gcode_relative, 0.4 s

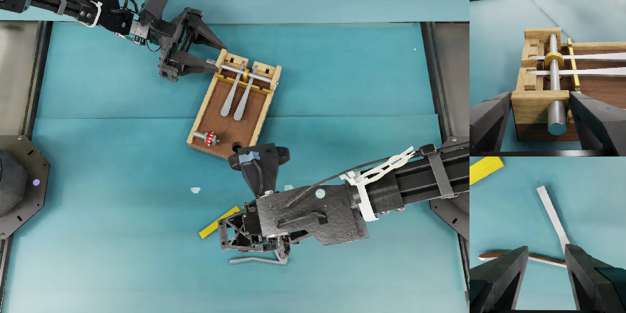R -90 -51 59, -2 -2 -100, 16 -99 2, 25. L 266 40 52, -32 -94 -14, -95 32 0, 45. Camera -134 -1 685, 28 1 -96, 1 -100 0

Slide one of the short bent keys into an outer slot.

T1 G91 G1 X-7.6 Y-12.0 Z-3.7 A-0.2 B-0.7 C15.2 S24.4
T2 G91 G1 X0.0 Y0.0 Z0.0 A0.0 B0.0 C0.0 S0.0
